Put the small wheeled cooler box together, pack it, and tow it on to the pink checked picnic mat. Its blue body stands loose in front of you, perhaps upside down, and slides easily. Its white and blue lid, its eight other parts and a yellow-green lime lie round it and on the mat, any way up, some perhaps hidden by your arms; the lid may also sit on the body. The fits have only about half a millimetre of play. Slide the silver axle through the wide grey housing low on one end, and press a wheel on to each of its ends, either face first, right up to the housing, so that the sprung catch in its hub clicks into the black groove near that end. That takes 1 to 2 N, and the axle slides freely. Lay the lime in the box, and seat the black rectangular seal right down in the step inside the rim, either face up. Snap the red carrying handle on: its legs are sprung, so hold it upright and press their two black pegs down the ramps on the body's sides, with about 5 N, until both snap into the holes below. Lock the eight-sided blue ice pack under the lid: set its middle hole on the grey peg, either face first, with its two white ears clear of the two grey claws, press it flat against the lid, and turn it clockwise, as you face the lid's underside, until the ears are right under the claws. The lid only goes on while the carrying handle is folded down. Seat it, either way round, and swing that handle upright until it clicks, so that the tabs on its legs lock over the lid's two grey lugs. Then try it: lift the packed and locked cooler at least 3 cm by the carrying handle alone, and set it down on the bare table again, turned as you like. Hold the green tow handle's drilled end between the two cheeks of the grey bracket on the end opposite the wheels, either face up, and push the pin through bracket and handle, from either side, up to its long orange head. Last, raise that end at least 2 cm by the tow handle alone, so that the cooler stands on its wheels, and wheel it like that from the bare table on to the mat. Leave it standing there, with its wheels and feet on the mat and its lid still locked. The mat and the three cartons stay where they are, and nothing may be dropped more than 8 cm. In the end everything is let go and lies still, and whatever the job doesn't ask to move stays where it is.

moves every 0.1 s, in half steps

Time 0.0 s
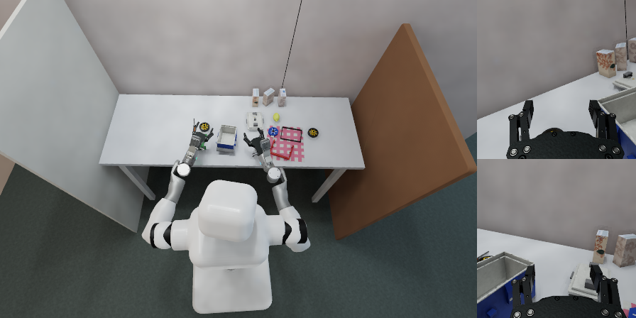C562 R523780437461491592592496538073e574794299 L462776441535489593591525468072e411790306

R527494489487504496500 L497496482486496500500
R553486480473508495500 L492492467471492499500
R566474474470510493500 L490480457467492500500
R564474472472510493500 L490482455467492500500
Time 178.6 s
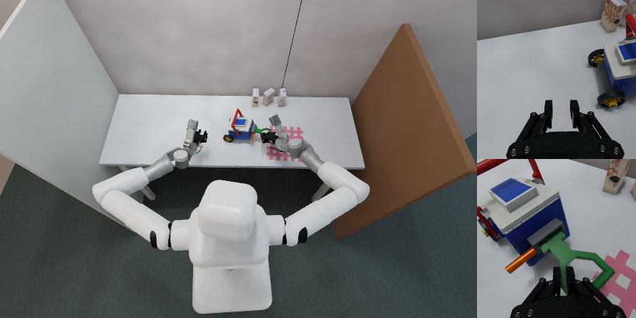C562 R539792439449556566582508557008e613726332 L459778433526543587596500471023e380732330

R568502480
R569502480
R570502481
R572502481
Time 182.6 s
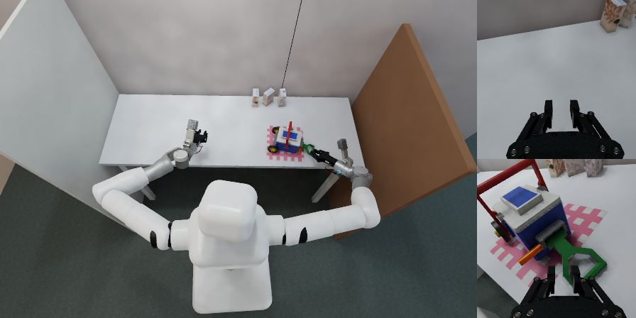C562 R607798416435533569576529558021e621731313 L459778433526543587596500471023e380732330

R517458483
R504482497
R494494503
R498496502
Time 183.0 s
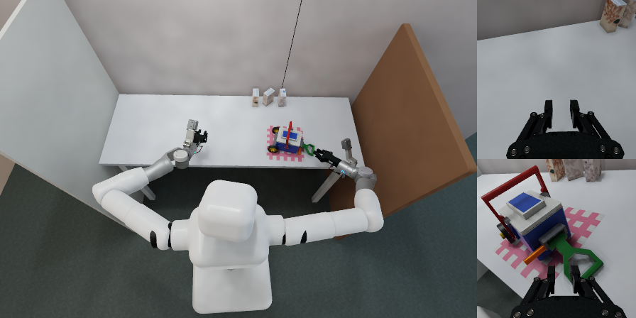C562 R608794415435532569576529558021e622729310 L459778433526543587596500471023e380732330

R498496502
R498496502
R500496502
hold
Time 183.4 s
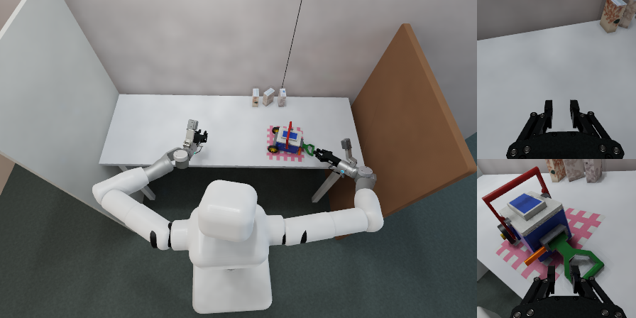C562 R608794415435532569576529558021e622729310 L459778433526543587596500471023e380732330

hold
hold
hold
hold
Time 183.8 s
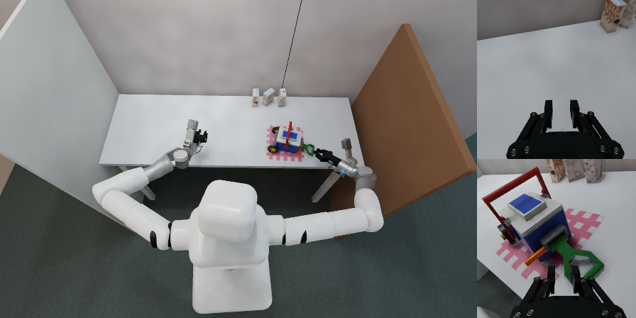C562 R608794415435532569576529558021e622729310 L459778433526543587596500471023e380732330

hold
hold
hold
hold
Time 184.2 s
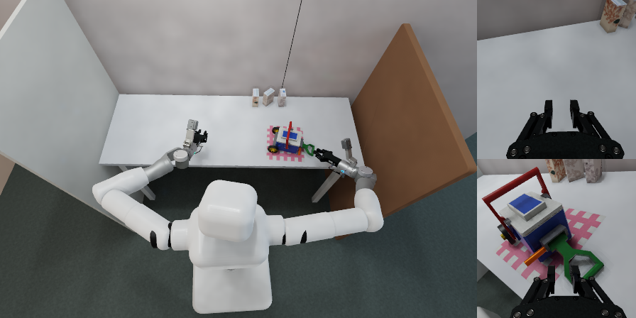C562 R608794415435532569576529558021e622729310 L459778433526543587596500471023e380732330

hold
hold
hold
hold
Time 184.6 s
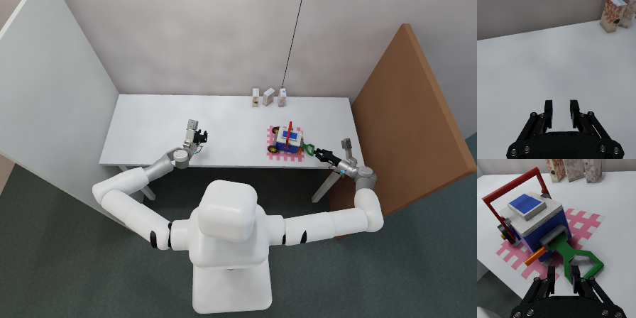C562 R608794415435532569576529558021e622729310 L459778433526543587596500471023e380732330

done
